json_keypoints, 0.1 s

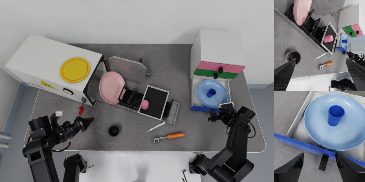R 291 -435 97, 66 12 -74, 19 -98 1, 53. L 173 222 279, 55 -60 -58, 10 -65 75, 87. Camera -3 3 982, 42 0 -91, 0 -100 0
{"right": {"points": [212.0, -449.9, 186.6, 283.7, -399.0, 97.1, 297.8, -470.7, 97.6]}, "left": {"points": [106.7, 293.5, 348.6, 177.7, 187.0, 318.9, 167.5, 256.4, 238.2]}}

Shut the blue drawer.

{"right": {"points": [187.9, -441.5, 181.4, 270.9, -404.9, 95.9, 273.9, -472.8, 96.7]}, "left": {"points": [107.0, 293.4, 348.5, 178.0, 186.6, 319.1, 167.8, 256.6, 237.8]}}
